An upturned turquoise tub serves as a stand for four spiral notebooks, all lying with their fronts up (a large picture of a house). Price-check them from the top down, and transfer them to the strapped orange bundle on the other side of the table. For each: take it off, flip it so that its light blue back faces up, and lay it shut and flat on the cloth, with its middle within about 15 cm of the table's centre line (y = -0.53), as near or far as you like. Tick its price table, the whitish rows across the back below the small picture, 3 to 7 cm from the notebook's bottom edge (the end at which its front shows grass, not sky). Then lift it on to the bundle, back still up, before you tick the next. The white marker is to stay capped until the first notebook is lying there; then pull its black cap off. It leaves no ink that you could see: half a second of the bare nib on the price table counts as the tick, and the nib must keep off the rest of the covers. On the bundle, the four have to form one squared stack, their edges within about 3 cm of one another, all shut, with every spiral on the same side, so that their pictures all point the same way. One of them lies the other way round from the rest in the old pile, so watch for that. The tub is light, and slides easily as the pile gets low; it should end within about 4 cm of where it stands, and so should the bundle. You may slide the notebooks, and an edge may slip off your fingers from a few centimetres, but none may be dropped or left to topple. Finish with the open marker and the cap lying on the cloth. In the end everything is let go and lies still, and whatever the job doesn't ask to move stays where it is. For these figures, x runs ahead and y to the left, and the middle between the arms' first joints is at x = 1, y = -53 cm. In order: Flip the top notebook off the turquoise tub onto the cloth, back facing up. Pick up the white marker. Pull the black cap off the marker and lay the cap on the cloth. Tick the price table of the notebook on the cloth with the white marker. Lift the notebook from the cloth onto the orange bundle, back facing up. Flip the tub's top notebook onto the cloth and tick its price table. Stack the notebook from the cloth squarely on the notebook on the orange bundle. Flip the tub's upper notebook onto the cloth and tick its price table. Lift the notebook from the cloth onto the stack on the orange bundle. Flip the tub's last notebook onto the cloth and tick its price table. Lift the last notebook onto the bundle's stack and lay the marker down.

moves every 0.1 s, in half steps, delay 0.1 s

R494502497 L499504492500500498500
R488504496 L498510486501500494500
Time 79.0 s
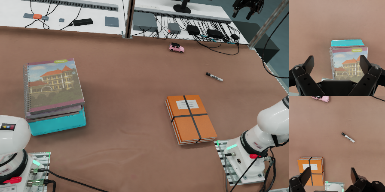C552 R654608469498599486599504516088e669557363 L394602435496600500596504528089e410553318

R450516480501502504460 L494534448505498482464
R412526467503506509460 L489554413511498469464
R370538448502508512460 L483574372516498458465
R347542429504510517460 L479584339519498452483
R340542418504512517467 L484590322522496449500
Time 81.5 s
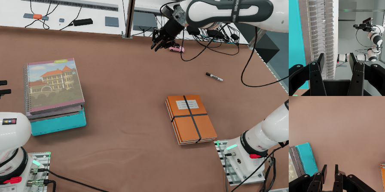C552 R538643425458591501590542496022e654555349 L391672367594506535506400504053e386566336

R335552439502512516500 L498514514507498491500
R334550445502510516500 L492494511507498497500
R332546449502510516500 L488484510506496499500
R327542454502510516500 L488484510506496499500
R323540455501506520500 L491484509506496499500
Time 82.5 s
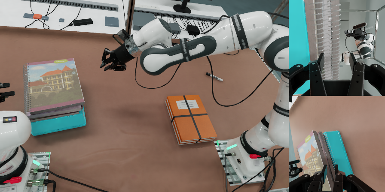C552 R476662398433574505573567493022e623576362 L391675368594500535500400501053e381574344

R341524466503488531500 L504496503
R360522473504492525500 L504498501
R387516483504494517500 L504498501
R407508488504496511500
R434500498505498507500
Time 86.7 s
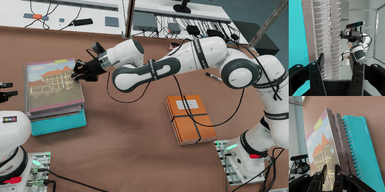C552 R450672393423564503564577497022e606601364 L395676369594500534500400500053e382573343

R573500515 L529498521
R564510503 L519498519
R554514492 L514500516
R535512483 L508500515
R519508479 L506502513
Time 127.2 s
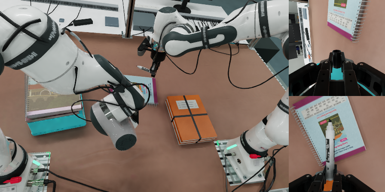C552 R550677417506600495549501587016e640564362 L496689368481559579516581443018e437554306

R505498521484606487490 L521594428429488485490
R498500512480612487490 L515586454422492482490
R493502507476616486490 L506578475416496479490
R493504505474618486490 L496572483416496477490
R483502506470614487490 L494562485426498479490
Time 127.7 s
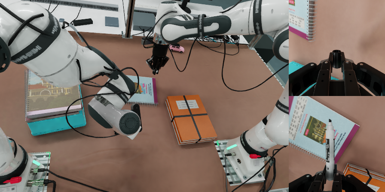C552 R551676418504598478591505541016e638567367 L500704356487588546521548415018e436555309

R476500509467612491490 L494558483436498480490
R438496511455604503490 L498554484457496488490
R403492514447596516490 L504554484473496492490
R372492519439592529490 L508552485484494498490
R353494525434590537490 L512550486488494498490
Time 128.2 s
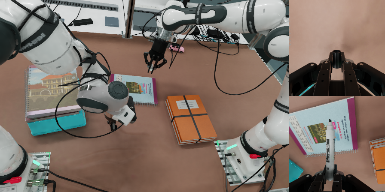C552 R538674418473584452594511467016e638573374 L498712354496598517522518404018e435556315

R343498525432590538490 L511544494490494499490
R343498525431590540490 L514538502494492499490
R347502522434584537490 L513530506496492499490
R354506515438578533490 L515524508496492499490
R381530496454556522490 L517520509498492498490
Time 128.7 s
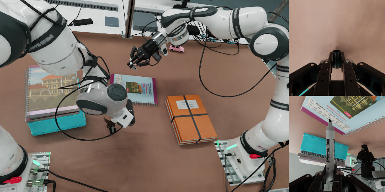C552 R508671421424544452557508418016e636583384 L497715352496599515522515404018e437557318

R404554482470536512490 L517518509498492498490
R424574470485520504490 L515518508498492498490
R430584467494512499490 L515518506498490500490
R434588468500508498490 L514518504498492500490
R436588466503506496490 L512516504
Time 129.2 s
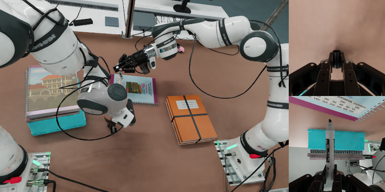C552 R493680415415532458544499410016e631593388 L499717353497599514524515404018e438558320

R453568477503504496490 L506510503
R468550487503504496490 L502504502
R482532499503504496490 L498496502500500500522
R489522504505504495490 L498492502500500500522
R493518503505504495490 L496492499500500500522
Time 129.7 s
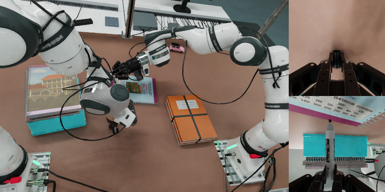C552 R487687413415531458544499410016e626599388 L500719353496599513526514404028e440560322

R496518499505504495490 L496492499500500500513
R497522495503504494490 L496492499
R497522493503502494490 L496492499
R497520491503502494490 L496492499
R499516494 L496492499
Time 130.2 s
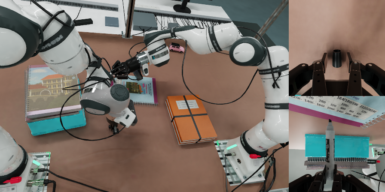C552 R487688413415533459543500410016e626599388 L500719353496599513526514404041e440560322

R502510498 L496492499
R504504501 L496494499
R506502503 L494496499
R506500503 L492490497
R504498501 L491486495
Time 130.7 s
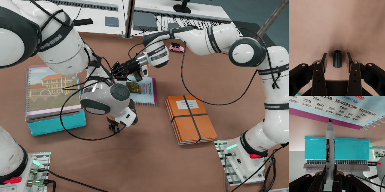C552 R486690413415534460542500409016e625600388 L501718354497599513526513404041e439559320

R502496498 L491450491504498503500
R503496496 L492416489506494503500
R503496496 L499390496512494504500
R503496496 L501376506518496503500
R503496496 L523410546534506505538
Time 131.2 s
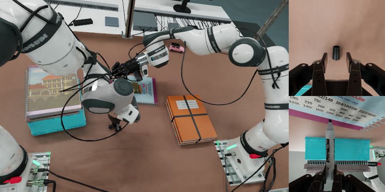C552 R487690413415535460542500409016e625600388 L502708352495599514529514405041e435556314

R503496496 L548450582545514507538
R502496498 L573496610555520508537
R502496498 L574520590540514506523
R502496498 L596544599538518506509
L610556615544522506500
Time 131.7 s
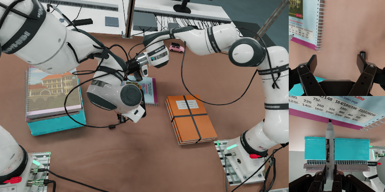C552 R486690412415534460542500409016e625600388 L508695368494589546516546413079e434555310

L623562636553526508500
L618564617546522505500
L605564595536518503500
R502502498 L576554560522510501500
R502502498 L551540538512506498500
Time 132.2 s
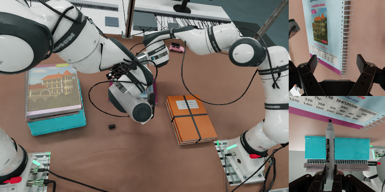C552 R486689413415534460543500409016e625600388 L521700386496574568502568426079e446563323

L535528523507504495500
L528522516505504495500
L524520514505502495500
L523522509505502495500
L521524507
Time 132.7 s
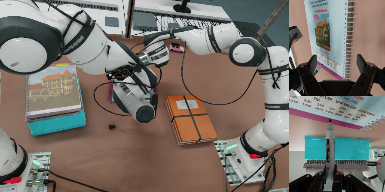C552 R487689412415534460543500410016e625599388 L524701389497571570501570429079e450566326

L516524502
L510518501
L506508503
L501498504
L499492504
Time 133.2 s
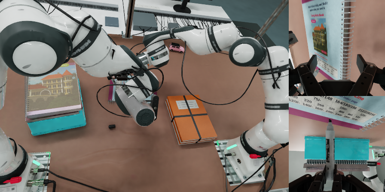C552 R487689412415534460543500410016e625599388 L527705390498571571502571429079e453568327

L498492500
L496492499
L494494497
L494494497
L494494497
L494494497
L494494497
L494494497
L494494497
L494494497
L494496497
L494498497
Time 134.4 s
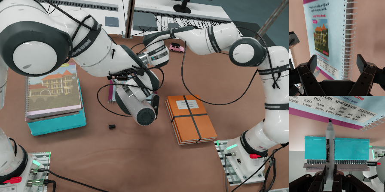C552 R487689412415534460543500410016e625599388 L527704390498571571502571430079e452568327

L496498497
hold
hold
hold
hold
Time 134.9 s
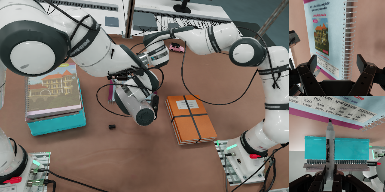C552 R487689413415534460543500409016e625599388 L527704390498570571502571430079e452568327

hold
R500498500
R500496500
R500498502
R502500502
R505508505
R507516505
R509522505
R509524505
R507522505
R507522505
R503518507
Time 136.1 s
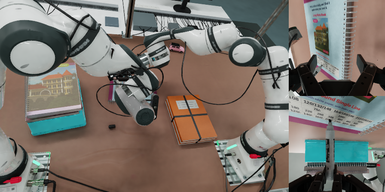C552 R489692413416536460542499409017e625599388 L526704390498570571502571430079e452568327

R501516506
R499512506
R497510506
R497510506
R497510506
R497510506
R497510506
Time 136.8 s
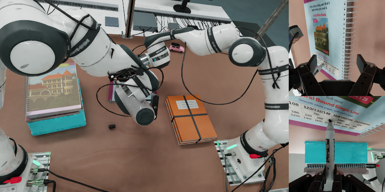C552 R490693413416536460543499410016e626600388 L526704390498570571502571430079e452568327

R497508506
R495508505
R495508505
R495508505
R495508505
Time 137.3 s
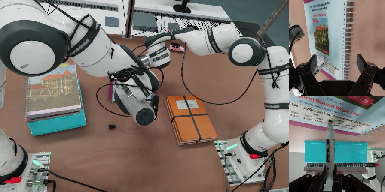C552 R490693413415534459543499410017e626600389 L526704390498570571502571430079e452568327

R495508505
R495502505
R495498507
R497474508
R499452510504500499490
R518452529519488493490 L500504502496500499500
R538454546534478487490 L500506502492500501500
R566476571558460478490 L501514510476500500500
R586496588573448470490 L502520514460500498500
R593512597582442466490 L504524527446500496500
